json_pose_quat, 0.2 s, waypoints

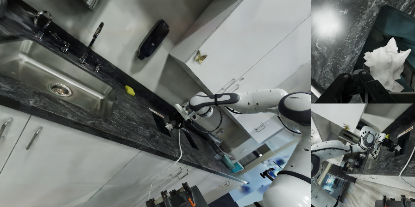R 567 -160 59, -1 2 -100, 99 13 0, 50. Camera 171 612 362, 63 -73 -28, -43 -62 66
{"arm": {"position": [0.567, -0.160, 0.059], "rotation": [0.008, -0.660, -0.752, -0.004], "gripper": 0.050}}

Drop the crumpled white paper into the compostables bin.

{"arm": {"position": [0.611, -0.172, 0.046], "rotation": [0.000, -0.666, -0.746, -0.001], "gripper": 0.010}}
